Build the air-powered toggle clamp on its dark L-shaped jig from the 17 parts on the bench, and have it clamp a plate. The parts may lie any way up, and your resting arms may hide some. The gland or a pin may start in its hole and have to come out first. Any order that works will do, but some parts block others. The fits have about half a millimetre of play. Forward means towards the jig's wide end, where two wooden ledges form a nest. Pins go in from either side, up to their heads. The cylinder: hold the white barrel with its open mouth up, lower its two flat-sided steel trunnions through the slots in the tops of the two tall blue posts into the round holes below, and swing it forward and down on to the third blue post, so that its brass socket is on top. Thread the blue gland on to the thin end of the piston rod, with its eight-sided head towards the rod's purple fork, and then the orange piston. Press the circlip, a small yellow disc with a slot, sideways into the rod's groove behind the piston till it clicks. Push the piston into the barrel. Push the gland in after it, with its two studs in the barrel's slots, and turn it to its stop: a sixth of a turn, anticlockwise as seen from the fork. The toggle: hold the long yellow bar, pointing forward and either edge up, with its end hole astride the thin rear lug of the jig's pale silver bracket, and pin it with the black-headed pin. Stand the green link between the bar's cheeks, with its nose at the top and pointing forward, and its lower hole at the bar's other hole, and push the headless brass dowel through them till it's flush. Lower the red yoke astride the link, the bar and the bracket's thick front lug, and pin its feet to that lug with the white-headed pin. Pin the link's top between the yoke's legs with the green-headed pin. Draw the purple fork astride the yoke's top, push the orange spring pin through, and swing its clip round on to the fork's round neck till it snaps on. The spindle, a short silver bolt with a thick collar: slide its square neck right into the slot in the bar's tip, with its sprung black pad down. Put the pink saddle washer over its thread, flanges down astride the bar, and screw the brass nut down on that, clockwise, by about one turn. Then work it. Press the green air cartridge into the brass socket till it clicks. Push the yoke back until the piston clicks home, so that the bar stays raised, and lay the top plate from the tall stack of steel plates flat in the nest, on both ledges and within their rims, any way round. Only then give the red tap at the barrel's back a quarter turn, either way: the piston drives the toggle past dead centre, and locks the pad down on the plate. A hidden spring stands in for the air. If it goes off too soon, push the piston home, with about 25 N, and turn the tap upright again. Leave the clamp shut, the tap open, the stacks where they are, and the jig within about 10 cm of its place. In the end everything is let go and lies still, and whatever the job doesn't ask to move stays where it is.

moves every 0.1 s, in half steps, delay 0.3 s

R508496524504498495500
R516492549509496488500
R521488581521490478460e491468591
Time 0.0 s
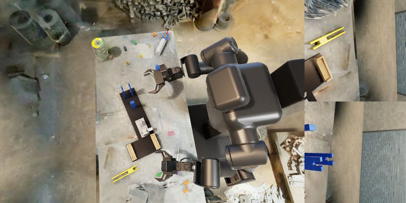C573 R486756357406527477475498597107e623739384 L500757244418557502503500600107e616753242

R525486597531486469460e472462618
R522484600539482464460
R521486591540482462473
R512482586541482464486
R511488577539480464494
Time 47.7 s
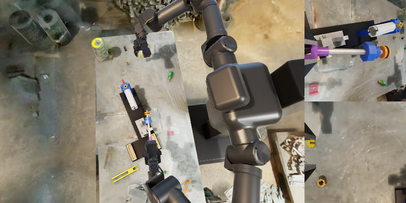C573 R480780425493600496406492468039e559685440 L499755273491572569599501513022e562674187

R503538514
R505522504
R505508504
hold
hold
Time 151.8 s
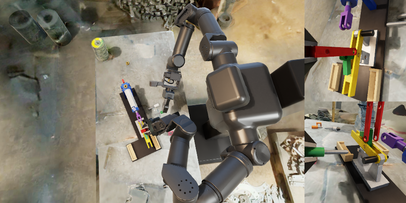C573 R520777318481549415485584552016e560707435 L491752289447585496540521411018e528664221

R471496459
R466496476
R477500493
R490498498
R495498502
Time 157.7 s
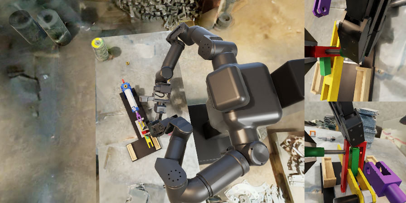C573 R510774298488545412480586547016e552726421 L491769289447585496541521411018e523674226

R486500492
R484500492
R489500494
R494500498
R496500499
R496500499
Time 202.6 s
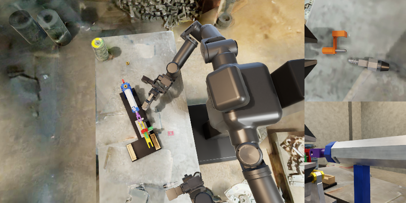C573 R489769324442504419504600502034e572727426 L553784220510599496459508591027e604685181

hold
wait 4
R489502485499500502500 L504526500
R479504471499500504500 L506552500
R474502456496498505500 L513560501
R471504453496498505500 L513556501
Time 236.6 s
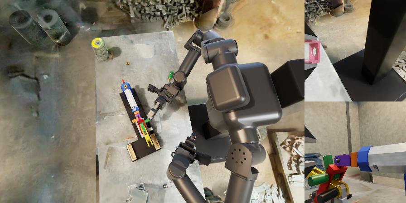C573 R497765309440496420503600493029e578735419 L561779284536577552472563427035e571716191

L479502481485458460490
L474506479484458462490
L468514477486458463490
L464516476489458462490
L457524473490458460490
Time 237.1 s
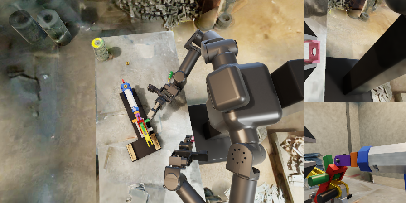C573 R497765309440496420503600493029e578735419 L557778280542569559526553419035e575712188

L454528470490458460490
L449534466491456460490
L444538462493456461490
L443542459495458464490
L445544460496460466490
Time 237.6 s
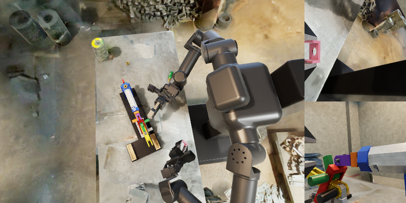C573 R497765309440496420503600493029e578735419 L546782274540559570571528435035e576712188

L459546467498472476490
L471546476499480485490
L487542489499490491490
L498538495e499532519
L502522501e503524514
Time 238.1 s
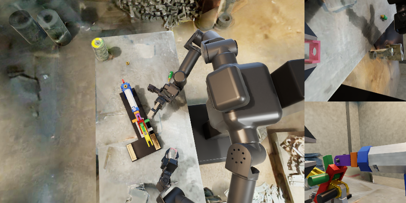C573 R497765309440496420503600493029e578735419 L533793264531551580593503463035e574717191

L497506501
L497498501
hold
hold
hold
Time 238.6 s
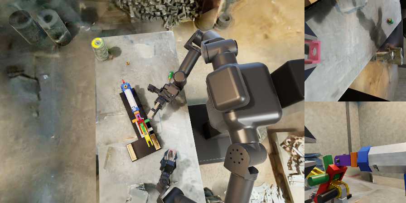C573 R497765309440496420503600493029e578735419 L532799263530551581594500465035e574722194

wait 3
L500506500
L500514500
L499516502502500501490
L499516502
L500512500
L500504500
hold
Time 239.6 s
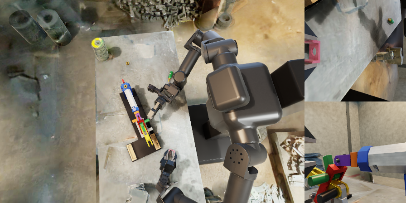C573 R497765309440496420503600493029e578735419 L531801264530550581594501465035e573723195

hold
L500500500502500501515
L500500500502500501515
L500502500500500500513
hold
hold
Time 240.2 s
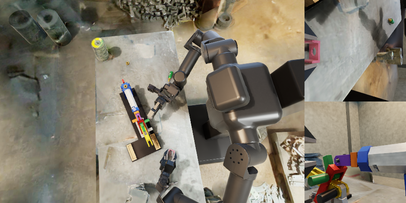C573 R497765309440496420503600493029e578735419 L531802264530550581594501465036e573724196

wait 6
R504490501507496511500 L493486480
R506482502511492521500 L485474460
R511474500515486534521 L481462442499502504500
R519470496519480541521 L487458437
R524476492523478545514 L513438432489510511491
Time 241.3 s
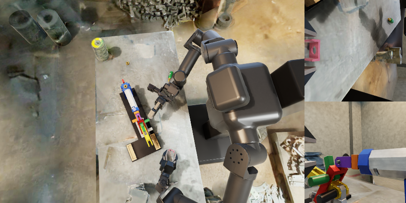C573 R498764309442496419498600496029e577734420 L531800262530550581594501465048e573723195

R525480490525478546500 L538420427483520517491
R526486487525476546500 L550406431477528526493
R525490486525476548500 L556406438473536532500
R523496485525476548500 L541418449472540534500
R521502484525476546500 L527436457470540534500
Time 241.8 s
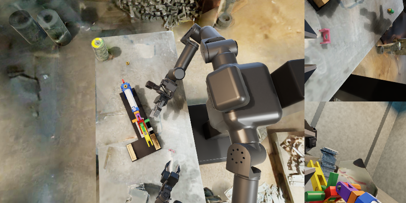C573 R504759308460494409459590512049e572730424 L535786244534560572589505454041e579709187

R516506487525478548500e486500497 L506458462469540535500
R513508488524480550500e489502496 L490474460469542535500
R507508488522482549500 L464498461470542534500
R508508486522480549500 L443516457470540534500
R505508487522480549500 L429538456475536531500
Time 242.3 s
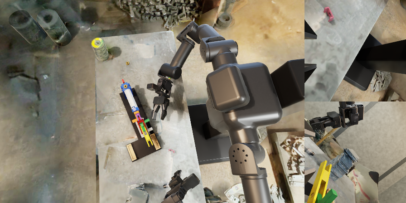C573 R510760305481504402421559518049e566727425 L542771230532587538563511423040e590692180

R502506488521480551500 L420552451477532528500
R502504488519478550500 L433554456484522520500
R502504488519478550500 L448548463491514514500
R499500487516480553500 L474540477494506504500e483532511
R501498485514478552500e487508489 L494536498e495528509
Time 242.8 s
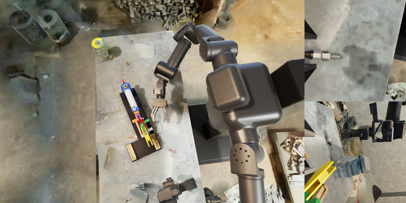C573 R511763302493518402402517511049e562727424 L528779218515599508534502406040e583696182

R502498484513478550500e487510489 L506524502
R499494485511478551500 L504506501
R501496485512476554500
R503498486512476552500
R506498485511474549500
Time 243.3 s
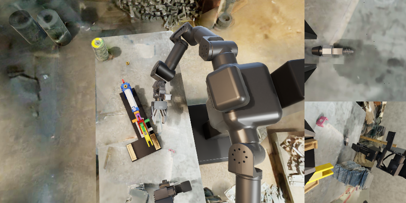C573 R511765299500534406407465488049e557727422 L522788214510599502528500404040e579702184

R508498486511472551500
R505502487511472551500
R506506489511472549500
R507506488511472549500
R506508489513472550500
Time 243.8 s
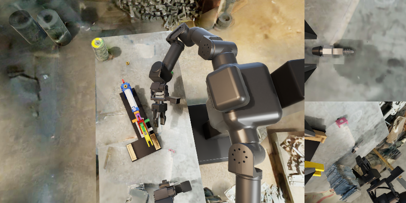C573 R512765297502545411440429463049e551727420 L522788214510599503528500404040e579702184

R508510490514470548500
R511510489512468547500
R507514488514468548500e482508480
R507516488514470548500e483510478
R503518486514470548500
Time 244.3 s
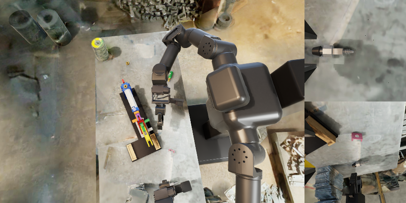C573 R514769295501557418489419443049e546726417 L522788214510599503528500404040e579702184

R505520487515468546500
R507520481515470546500
R508522479516470549500
R518524475516468547500
R520526471516468547500
